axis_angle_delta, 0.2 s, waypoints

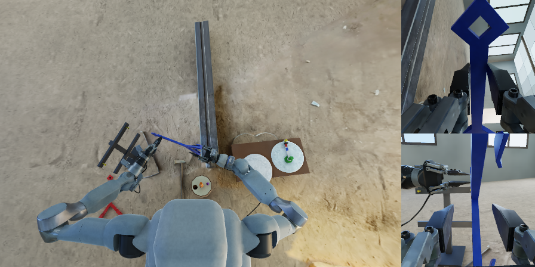R 414 34 394, 34 94 9, 94 -34 0, 45. L 474 217 411, 83 -56 -2, -3 -8 100, 18. Camera 79 -26 1516, 36 1 -93, 0 -100 -1

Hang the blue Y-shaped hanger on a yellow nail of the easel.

right position: 1.0 1.5 0.3; rotation: -0.23 -0.58 -0.78 0.2; gripper: 4.5
left position: -0.1 -0.1 0.0; rotation: -0.89 -0.16 -0.42 0.1; gripper: 0.0
